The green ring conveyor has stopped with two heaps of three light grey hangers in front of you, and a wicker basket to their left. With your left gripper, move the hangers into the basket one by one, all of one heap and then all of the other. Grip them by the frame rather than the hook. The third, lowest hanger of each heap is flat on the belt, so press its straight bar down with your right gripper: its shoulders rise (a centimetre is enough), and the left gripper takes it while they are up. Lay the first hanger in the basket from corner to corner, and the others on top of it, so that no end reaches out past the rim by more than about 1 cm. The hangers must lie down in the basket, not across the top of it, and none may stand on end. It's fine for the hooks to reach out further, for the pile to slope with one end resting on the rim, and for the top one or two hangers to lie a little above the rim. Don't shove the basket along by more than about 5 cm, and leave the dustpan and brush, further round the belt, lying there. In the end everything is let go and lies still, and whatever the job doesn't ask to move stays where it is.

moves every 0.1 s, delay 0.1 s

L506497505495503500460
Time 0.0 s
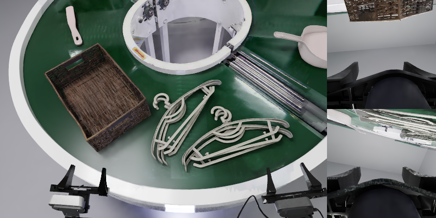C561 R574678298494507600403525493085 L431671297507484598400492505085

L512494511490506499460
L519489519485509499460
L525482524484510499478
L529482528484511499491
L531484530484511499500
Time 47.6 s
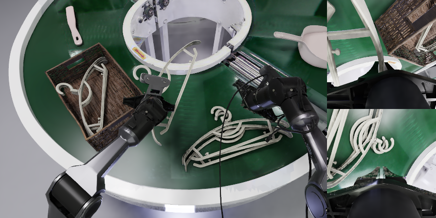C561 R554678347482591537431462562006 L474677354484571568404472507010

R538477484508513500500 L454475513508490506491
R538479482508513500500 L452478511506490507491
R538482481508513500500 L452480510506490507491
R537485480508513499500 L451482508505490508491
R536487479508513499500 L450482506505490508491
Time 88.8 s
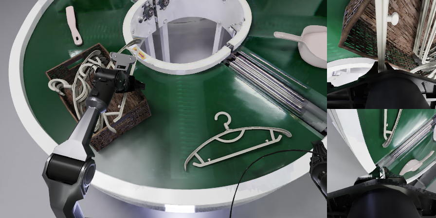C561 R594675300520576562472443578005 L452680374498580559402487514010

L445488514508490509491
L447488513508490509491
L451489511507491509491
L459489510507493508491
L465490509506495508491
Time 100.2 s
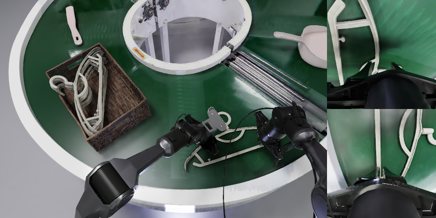C561 R570706325498600509471491595005 L524708332542582538446489583034

hold
hold
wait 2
R500508500
R500515500
R500518501501499500500
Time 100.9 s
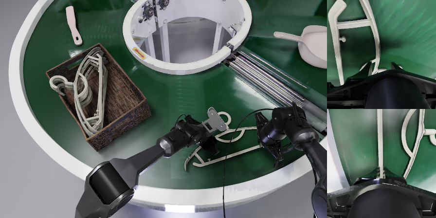C561 R570707323498600507471492595005 L524708332543582538446490583034

R499518503
R499516504
R499514504
R500510505
R500510504
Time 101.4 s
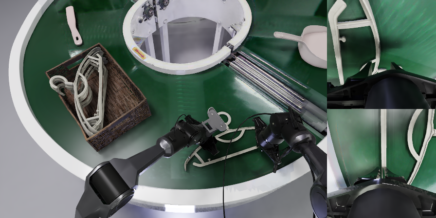C561 R570712322498600508471492595005 L524708332543582538446490583034

R500511504
R500512504
R499510504
R499508503
R500507503
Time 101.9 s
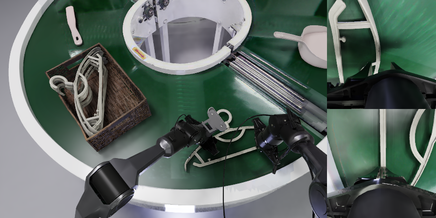C561 R570715323498600508471491595005 L524708332543582538446490583034

R500507503
R500507503
R500506503
R500506502
R500505501
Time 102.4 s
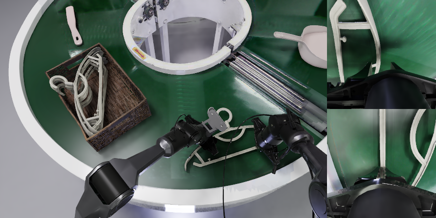C561 R570715323498600509471491595005 L524708332543582538446490583034

R500505500
R500504500 L502508500
R500502500 L504516501499500500500
L504520501
R500502501 L503524501
R500502500 L502520500
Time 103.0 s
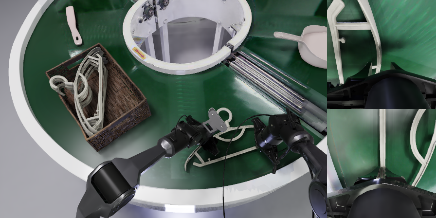C561 R569715323498600509471491595005 L525711333543582538445490583034

R500502500 L501516500
R500502500 L501511500
R500502500 L500508500
R500502500 L500507499
R500502500 L500507499
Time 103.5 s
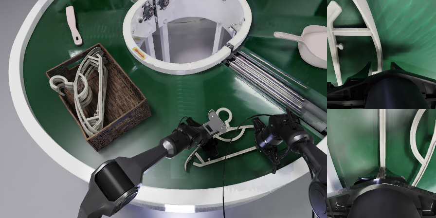C561 R569715323498600509471491595005 L525713333543582538445490583034

R500502500 L500507499
R500502500 L500507499
R500502500 L500506499499500501466
R500502500 L500504500499500501466
R500502500 L500502500499500501481
R500502500 L500500500500500500491
L500500500500500500492
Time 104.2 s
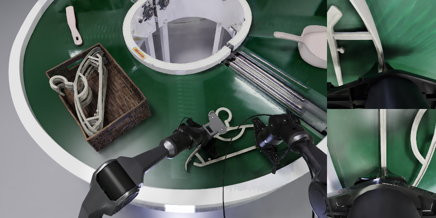C561 R569715323498600509471490595005 L525715333543582537446490583010

L499501501500500500492
R501487499500500500500 L500500501
R503472499501500500500 L500500500
R503466499
R506457497504500500500 L500493500
R509453495506500500500 L500486500
R512450493506501500500 L500480500
R510461495505501500500 L500481500
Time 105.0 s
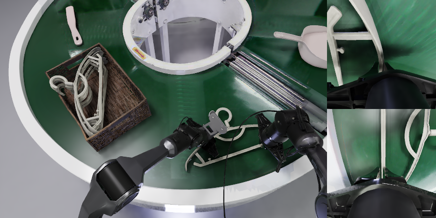C561 R571701322497599513469487594005 L525714332542583536446491584010

R519458488510502500500 L497465502501499500492
R528452481515503499500 L494449503
R534452475520504497500 L480445510502494500492
R535458471522505495500 L466450516503489501492
R533468472522505494500 L457461519503486502492
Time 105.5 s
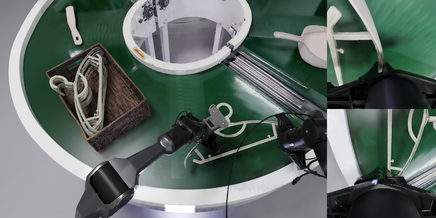C561 R579686315499596528472472592005 L523703333540584537445490583010

R533473476522505492500 L455469519503486502492
R532478478523505490500 L455474516503486502492
R531480479524506488500 L455478514503486503492
R525484486519505489500 L454479512503486503492
R519486494515504491500 L453479511503486503492
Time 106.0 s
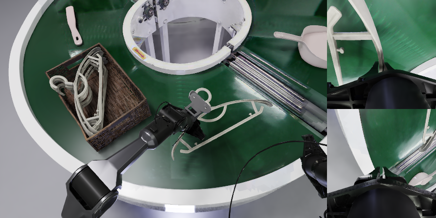C561 R589679301511585552474452584005 L508692340531583546431486571010

R515487500512503493500 L453480511503486503492
R512489505509502495500 L452482511503486504492
R509489508507501496500 L451484511503485504492
R507490510505501497500 L451485511503485504492
R506490510505501498500 L451486511503485504492
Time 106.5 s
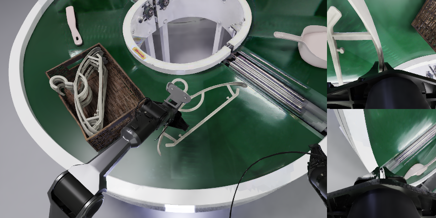C561 R592678297517580558473447580005 L491685344519582553419482556010

R506490510505501498500 L450487511503485505492
R506490510505501498500 L450488511503485505492
R505491509505501498500 L450488511504485505492
R504492506503501498500 L449489512504485505492
R503494504 L449489512503485505492
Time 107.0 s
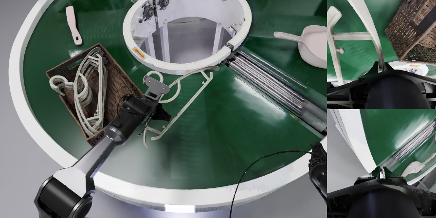C561 R593676299519577561473444578005 L473680350505580560410478537010

R501497502 L448490511503485505492
L447491510503484506492
L448490509503484506492
L447491508503484506492
L446490508503485506492
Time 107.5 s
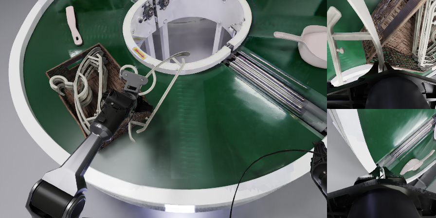C561 R594675299520576562473443578005 L456676354490578561405474518010

L447490508503485506492
L446490506503485507492
L446489505504484507492
L446488505504484507492
L446487504504484507492
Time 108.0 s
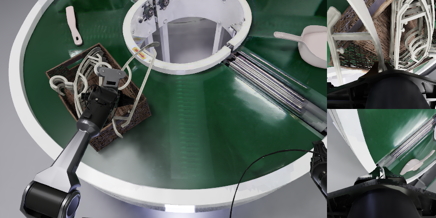C561 R594675300520576562473443578005 L440674357477576561404471500010

L445487502503484507492
L445487502503485507492
L445487500503485507492
L448489499503485507492
L453490499502487507492
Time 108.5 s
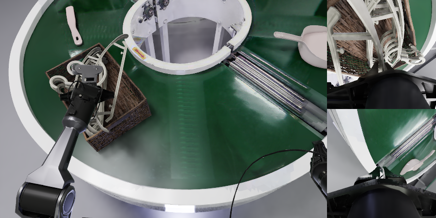C561 R594675300520576562473443578005 L423671359464573558407469481010

L459491499502489507492
L470493499501492507492
L474495499500493507492
L475495499500493506492
L474496498499493506492
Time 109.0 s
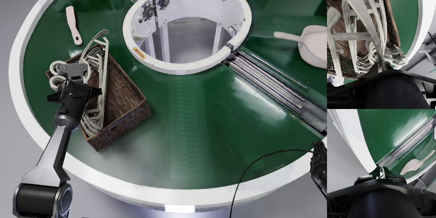C561 R594675300520576562473443578005 L413669359456570556410468470010

L475496498499494506492
L477497498499495507492
L478497498499495507492
L478497498499495506492
L478497498499495506492
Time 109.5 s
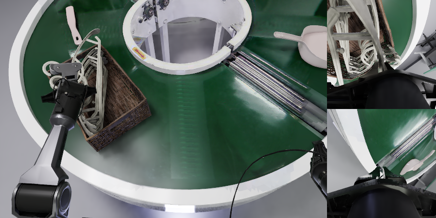C561 R594675300520576562473443578005 L409668359453570554412468466010

L481497499499495506492
L484498499499496506492
L486498499499497506492
L487498499499497506492
L487498499499497506492
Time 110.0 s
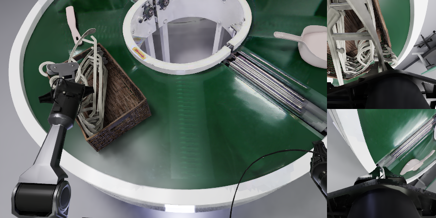C561 R594675300520576562473443578005 L407668359452569553413468463010

L487498499498498506492
L489498499498498505492
L493498499499499503492
L496499499
hold
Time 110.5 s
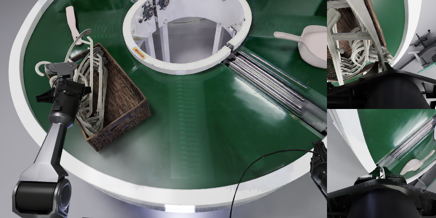C561 R594675300520576562473443578005 L404668359448568552415463462010

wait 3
L501506502499502501492
L501511504499503501492
L502519504499504501492
L503523504499503500492
L502518503
